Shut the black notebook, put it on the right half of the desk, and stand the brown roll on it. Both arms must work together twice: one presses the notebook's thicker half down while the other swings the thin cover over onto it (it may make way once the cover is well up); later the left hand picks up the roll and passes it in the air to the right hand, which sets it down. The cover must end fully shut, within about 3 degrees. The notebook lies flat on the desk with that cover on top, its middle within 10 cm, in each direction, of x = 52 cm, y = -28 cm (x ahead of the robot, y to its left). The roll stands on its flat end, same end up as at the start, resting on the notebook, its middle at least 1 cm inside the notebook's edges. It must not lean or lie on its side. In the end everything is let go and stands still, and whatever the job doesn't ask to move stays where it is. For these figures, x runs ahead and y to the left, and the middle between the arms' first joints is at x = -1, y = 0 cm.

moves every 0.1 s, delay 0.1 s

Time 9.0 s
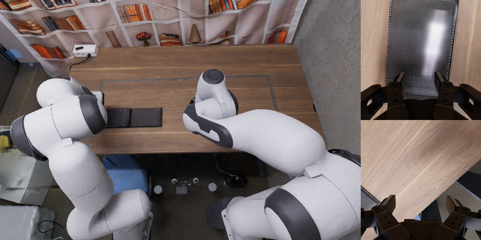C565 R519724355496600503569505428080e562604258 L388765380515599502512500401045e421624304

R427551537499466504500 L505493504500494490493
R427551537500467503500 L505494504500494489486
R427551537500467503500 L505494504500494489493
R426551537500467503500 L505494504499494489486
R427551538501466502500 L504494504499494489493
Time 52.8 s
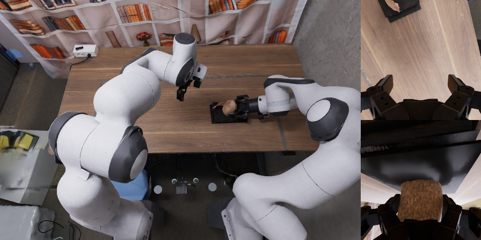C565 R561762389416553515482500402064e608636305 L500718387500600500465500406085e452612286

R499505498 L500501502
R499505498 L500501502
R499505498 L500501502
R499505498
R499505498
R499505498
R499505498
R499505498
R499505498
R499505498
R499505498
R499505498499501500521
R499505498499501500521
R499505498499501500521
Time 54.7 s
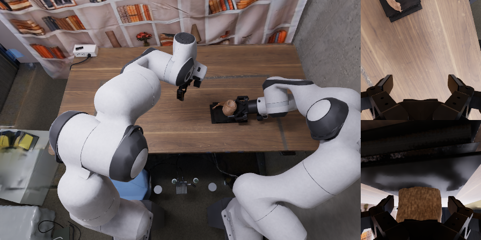C565 R560764388416553515481499402085e609638305 L501718387500600500466500406085e452612287

R501495500
R500495499
R500495499
R500495498
R509490496
R517484494
R531476490
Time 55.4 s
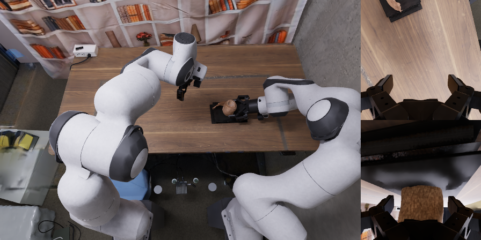C565 R562763389417553516481500402085e609637304 L501718387500600500466500406085e452612287

R541470486
R548467482
R551466482
R542472484497498500500
R532478487496498500500
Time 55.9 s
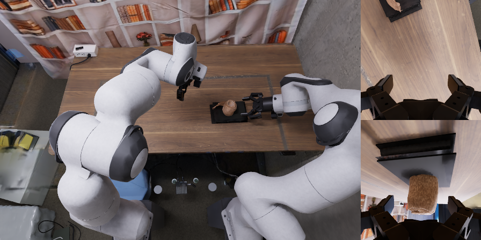C565 R577753386417552519480503402085e609631298 L501718387500600500466500406085e452612287

R517488491496498500500
R506496494496498501500
R500501495496498501500
R499502495496499501500
R499502496496499501500
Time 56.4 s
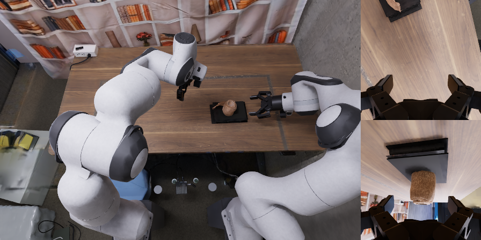C565 R584748385417552518480503402085e609629295 L501718387500600500466500406085e452612287

R499502496496499501500
R500502496496499500500
R500502498
hold
hold
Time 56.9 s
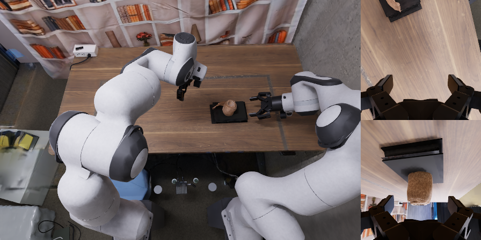C565 R584748383417553516481499402085e609629295 L501718387500600500466500406085e452612287

hold
hold
hold
hold
hold
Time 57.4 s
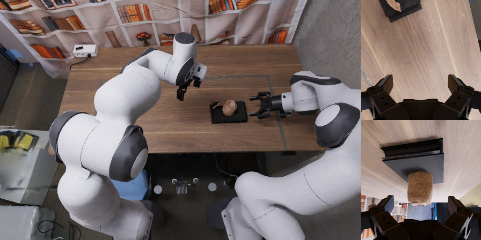C565 R583748384417553515481499402085e608629295 L501718387500600500466500406085e452612287

hold
hold
hold
hold
hold
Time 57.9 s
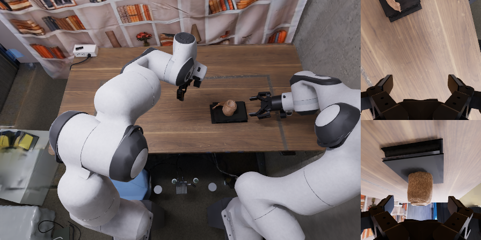C565 R584748384417553515481499402085e608629295 L501718387500600500466500406085e452612287

hold
hold
hold
hold
hold
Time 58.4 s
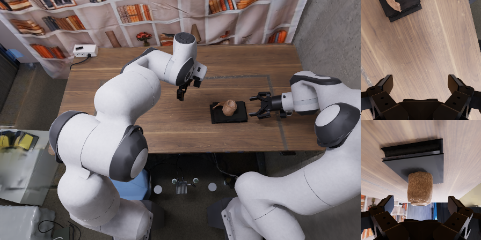C565 R584748384417553515481499402085e608629295 L501718387500600500466500406085e452612287

done
